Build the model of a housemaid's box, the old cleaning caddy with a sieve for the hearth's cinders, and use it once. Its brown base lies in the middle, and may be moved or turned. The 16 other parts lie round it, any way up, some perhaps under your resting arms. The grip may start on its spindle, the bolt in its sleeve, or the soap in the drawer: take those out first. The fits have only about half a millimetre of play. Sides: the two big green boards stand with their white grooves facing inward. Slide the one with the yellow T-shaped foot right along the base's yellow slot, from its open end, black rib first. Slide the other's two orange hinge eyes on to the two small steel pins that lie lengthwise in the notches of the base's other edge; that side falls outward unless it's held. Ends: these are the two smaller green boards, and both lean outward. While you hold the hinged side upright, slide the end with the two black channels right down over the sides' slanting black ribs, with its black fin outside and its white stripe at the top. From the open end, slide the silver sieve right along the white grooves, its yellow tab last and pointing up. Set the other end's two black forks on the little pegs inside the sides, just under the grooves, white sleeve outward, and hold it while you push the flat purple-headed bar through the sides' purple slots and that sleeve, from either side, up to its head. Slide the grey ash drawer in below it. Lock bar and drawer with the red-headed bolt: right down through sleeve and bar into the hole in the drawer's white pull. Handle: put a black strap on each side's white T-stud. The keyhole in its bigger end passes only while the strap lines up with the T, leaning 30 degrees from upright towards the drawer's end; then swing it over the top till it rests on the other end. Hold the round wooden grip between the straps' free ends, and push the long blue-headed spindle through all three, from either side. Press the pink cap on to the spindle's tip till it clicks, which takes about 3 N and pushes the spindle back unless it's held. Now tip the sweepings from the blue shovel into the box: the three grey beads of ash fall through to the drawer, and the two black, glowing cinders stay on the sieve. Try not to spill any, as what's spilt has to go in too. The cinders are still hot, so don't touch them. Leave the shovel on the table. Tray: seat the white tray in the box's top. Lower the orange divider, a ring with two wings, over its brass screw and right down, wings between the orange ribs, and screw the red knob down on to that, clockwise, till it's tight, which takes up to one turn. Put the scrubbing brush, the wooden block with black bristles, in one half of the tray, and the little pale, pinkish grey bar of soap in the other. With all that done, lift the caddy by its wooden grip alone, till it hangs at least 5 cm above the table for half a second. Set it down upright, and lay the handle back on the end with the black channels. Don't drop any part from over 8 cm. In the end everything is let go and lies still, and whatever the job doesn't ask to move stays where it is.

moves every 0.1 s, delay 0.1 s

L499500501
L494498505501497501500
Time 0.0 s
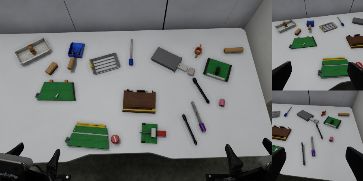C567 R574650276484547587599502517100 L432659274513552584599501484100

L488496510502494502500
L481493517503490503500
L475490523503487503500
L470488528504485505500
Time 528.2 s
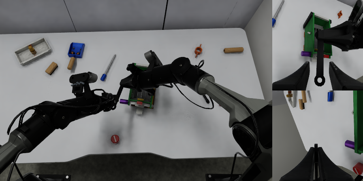C567 R488672331419557515551581471005 L482665315555570546582445486034

R498496500 L508507510
R498497500 L506507508502501499500
R498497500 L505506507
R498497500 L504503506
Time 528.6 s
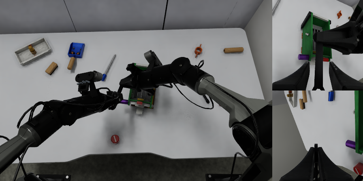C567 R488672331419556515551581472005 L485668317556569546581443485034

R499497500 L503503506
R499497500 L503504506
R499497500 L504504507
R499497500 L503502506
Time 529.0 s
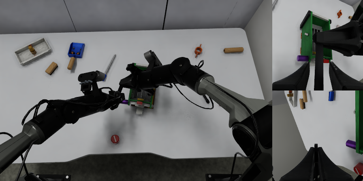C567 R488672331419556515551581472005 L486670318556569546581443485034

R499497500 L502500505
R499497500 L501498504
R499497500 L500497503
R499497500 L500497503
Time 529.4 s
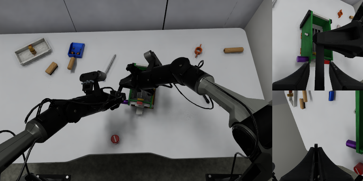C567 R487671331419556515551581472005 L487671319556569546581443485034

R500497501 L500497503
R500498501 L500497503
R500498501 L500497503
L500497503
L500497503
L500497503
L500497503
L500497503
L500498502
L500498501
L500498501
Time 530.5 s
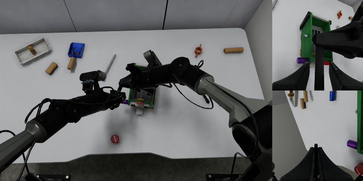C567 R487671331419556515551582472005 L487671319556568547581444484034

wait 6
L500499501500500500466
L500499501500500500466
L500499501500500500481
L500499500500500500488
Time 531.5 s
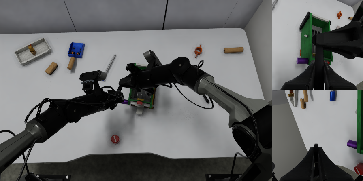C567 R487671331419556515551582472005 L487671319556568547581444484013

L500499500500500500488
L500499500500500500488
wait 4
R500500500500500499514
R500500500500500499514
R500501499500500500511
R500502499
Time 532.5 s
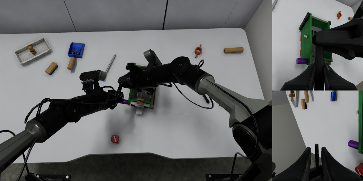C567 R487670331418555516550582472017 L487671320556568547581444484013

R501503499
R501503499
R501503498
R501503498
R501503499
R510498497
R518492496
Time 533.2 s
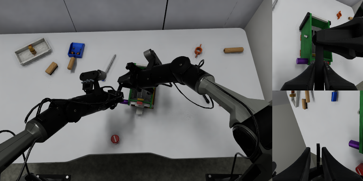C567 R487670331418555516550582473018 L487671320556568547581444484013

R524489493
R527489493
R519495494
R511501494498499498500
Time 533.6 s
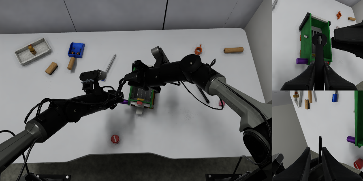C567 R493664330417554517549583474018 L487670320557568547581444484013

R505507495498499497500
R504508496497499497500
R503507496498499498500
R502506497
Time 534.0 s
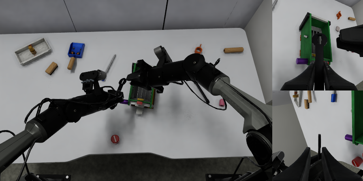C567 R495663330418555516550583473018 L487670320557568547581444484013

R502506497
R502506497
R502506498
R502506497
R502506498
R502506497
R502506497
R502506497
R502506497
R515514503501502493500 L499505502495496498490
R527520509503505488500 L499509504490493495490
R530521512504506487500 L499510505488492495490
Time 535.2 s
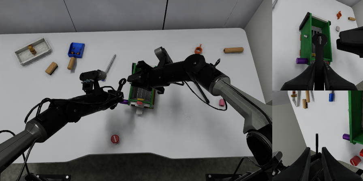C567 R497665329419557516552581473018 L487671319556568546581443486014

R534520516506508486500 L500510507487491494490
R537520517507508486500 L501508508486490493490
R534517516507507487500 L501505508488490493490
R537516516507507486500 L502505508487490492490
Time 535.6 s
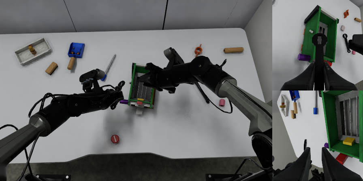C567 R507671333430567524562574475018 L486675320556572541578438502014

R539515516508508485500 L502505509487489492490
R536513515508507487500 L502505509488491492490
R538512516509507487500 L503505509488490492490
R541510517509507486500 L503505509487490491490
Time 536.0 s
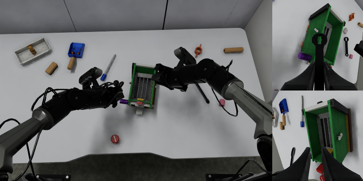C567 R518675337441574534571567476018 L486678322557573537573434518014

R537508515509507487500 L503503508488491492490
R539506515510507487500 L503503509487490491490
R542505516511506486500 L503504510487490491490
R537503515510505488500 L503503509489491492490
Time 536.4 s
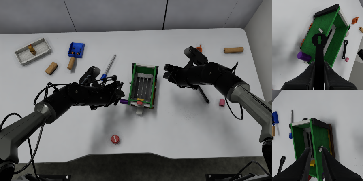C567 R530678341454577544578559478018 L487680324559574533565432534014

R539501515511505487500 L503503509488490491490
R541499515513505486500 L504502510486489490490
R535498513511504488500 L503501510488491491490
R536495513513503488500 L504501511488490490490
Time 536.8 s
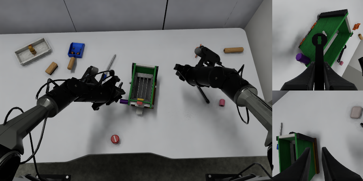C567 R542678344467578554585549480018 L487682326561573530555433550014

R539493513515503487500 L504502512487489489490
R531493511512502489500 L503501510489491491490
R532490511514501488500 L503500511488491490490
R534487511515500487500 L503500513487490489490
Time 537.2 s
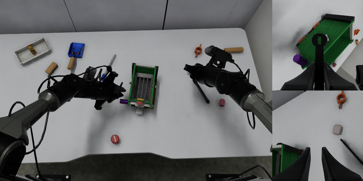C567 R553677347478574564590540484018 L488684329565571527544436563014

R536484510518498486500 L503500516485487487490
R535481509519497485500 L503499517484486486490
R529479506520494485500 L505498518484487485490
R524478504520492485500 L508497518484487485490
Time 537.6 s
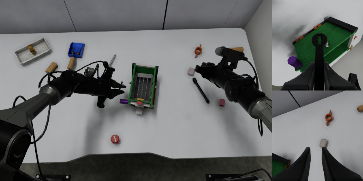C567 R564673349487565575595529491018 L488685333569567525527443577014

R516479500519489485500 L513497512489491488490
R511480497518486486500 L517496506494495493490
R502483492516483489500 L514496503498498496490
R495486487514481490500 L509496502
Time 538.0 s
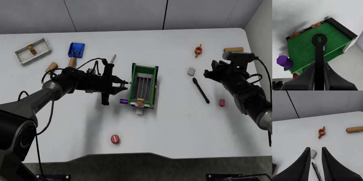C567 R571667348488551585599513506018 L491686335574563524515450585014

R486491481511479491500 L505497504
R482495477509478492500 L503497505
R477501471506477494500 L503497504
R474505467503476495500 L503497504
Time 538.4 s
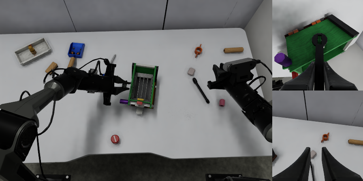C567 R569665342475543587596500528018 L492685335574563524515450585014

R473510463500476496500 L503497504
R473513461498477497500 L502497504
R478512469497482498500 L502497504
R480513468496484499500 L502497504
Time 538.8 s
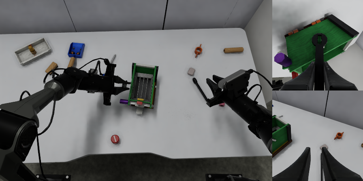C567 R562667331458544579586494550018 L492685335574563524515450585014

R481514468495485500500 L502497504
R481515466494485500500 L503497504
R486511476495489501500 L502498504
R488510480495491501500 L502498503
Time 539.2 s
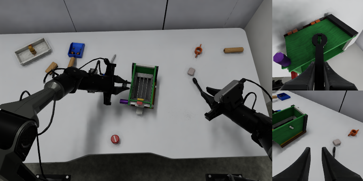C567 R557671322447548570578494563018 L493685335574563524514450585014

R490509481495492501500 L502499503
R490509481495493501500 L502498503
R491508482496493501500 L502498503
R492507485496494501500 L502498503
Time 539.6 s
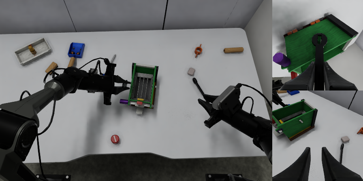C567 R555674317443551564573496568018 L493685336574563524514450586014

R493506487496495502500 L502498502
R493505487496496502500 L502498502
R494505488496496502500 L501499502
R494505488497496502500 L501499502
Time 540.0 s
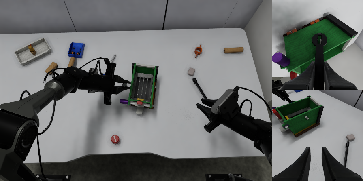C567 R554675313440553560570497571018 L493685336574562524514450585014

R494505489497496502500 L501499502
R495503492497497501500 L501499502
R496502494498498501500 L501499502
R496501496 L501499502
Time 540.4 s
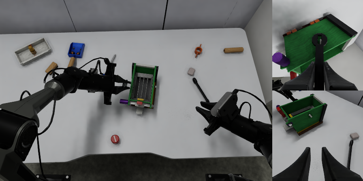C567 R553676311439553559569499573018 L493685336574562524514450585014

R496501496498498501500
R497502496498498501500
R497502496
R496501496498498501500
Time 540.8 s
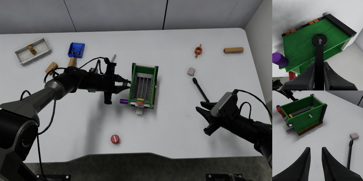C567 R553676311439553559569499573018 L493685336575562525513450586014

R496501496498498501500
R497502496498498501500
R497502496498498501500
R496502496498498501500
R496502496498498501500
R496502496498498501500
R496502496 L501500500
R496502496 L503499500500499501490
R497502497 L504499500
R497502497 L504499500
R497501497 L502499499
R497502497
